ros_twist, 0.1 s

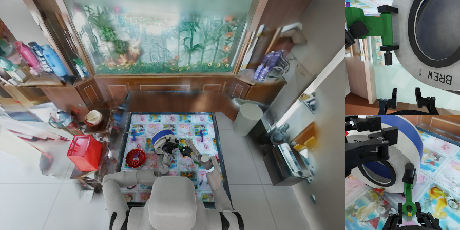R 506 -61 117, 63 59 -50, 69 -73 1, 24. L 524 15 230, 97 -20 -11, 20 98 -2, 35. Camera -72 14 1237, 64 0 -77, 2 -100 1

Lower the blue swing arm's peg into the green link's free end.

right_twist: {linear: {x: -0.023, y: 0.031, z: -0.001}, angular: {x: 0.05, y: 0.03, z: -0.65}}
right_gripper: {position: 0.000}
left_twist: {linear: {x: 0.093, y: 0.246, z: 0.024}, angular: {x: 0.04, y: 0.70, z: 0.29}}
left_gripper: {position: 0.037}
